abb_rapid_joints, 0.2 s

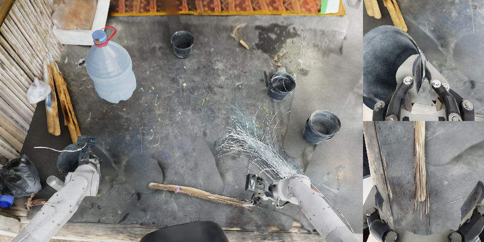R joints -53 -15 22 -89 -45 -53 4, 361 -262 154, 13 74 -66, 96 -25 -10, 125. L joints 81 -25 -65 -117 40 35 -55, 465 393 288, 67 20 -72, 5 -97 -22, 3. Camera 79 -3 1352, 47 2 -88, 2 -100 -1
T_ROB_R: MoveAbsJ [-53.2,-15.5,22.2,-88.8,-45.5,-52.9,4.1], vmax, fine, tool0;
T_ROB_R: g_MoveTo 124.7;
T_ROB_L: MoveAbsJ [81.2,-24.7,-65.0,-116.9,39.8,35.1,-55.1], vmax, fine, tool0;
T_ROB_L: g_MoveTo 3.2;

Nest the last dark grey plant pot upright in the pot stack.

T_ROB_R: g_MoveTo 126.2;
T_ROB_L: MoveAbsJ [86.4,-23.9,-66.6,-114.3,38.1,34.7,-50.7], vmax, fine, tool0;
T_ROB_L: g_MoveTo 0.0;
